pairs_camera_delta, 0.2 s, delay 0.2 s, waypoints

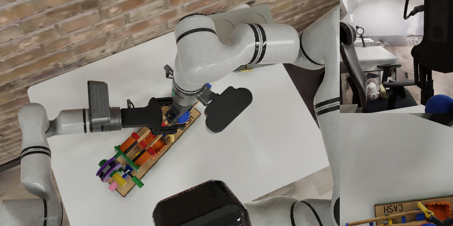R 26 0 759, -3 29 96, -73 65 -22, 40. L 18 5 791, 98 -6 21, 11 95 -27, 50. Camera 990, 0 -27 -96

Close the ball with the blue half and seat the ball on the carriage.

R: position x=+0 y=+0 z=+0 rotation rx=+0.3 ry=+0.3 rz=+0.0 grip=-40 | L: position x=-4 y=+5 z=-1 rotation rx=-0.5 ry=-0.5 rz=+0.6 grip=+1
